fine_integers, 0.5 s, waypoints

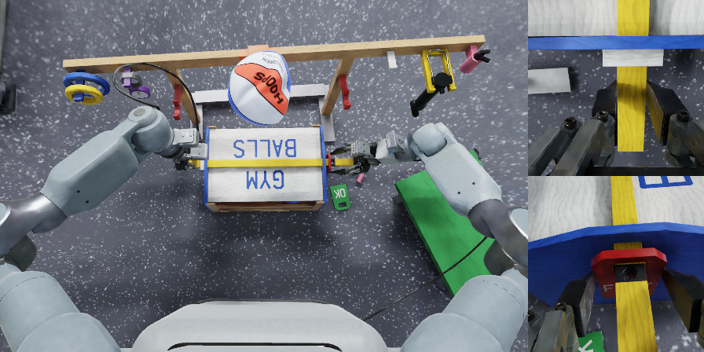R 451 -209 156, -1 77 -64, 100 1 0, 56. L 447 209 169, 0 -16 -99, -100 -2 0, 22. Camera 155 -8 1213, 24 1 -97, 0 -100 -1
45134,-20873,15578,-16980,-17038,-7875,5561,44695,20892,16889,21540,-21210,1781,2191

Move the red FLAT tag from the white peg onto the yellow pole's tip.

45132,-19873,15545,-16956,-17033,-7871,4346,44692,20893,16885,21535,-21230,1781,844
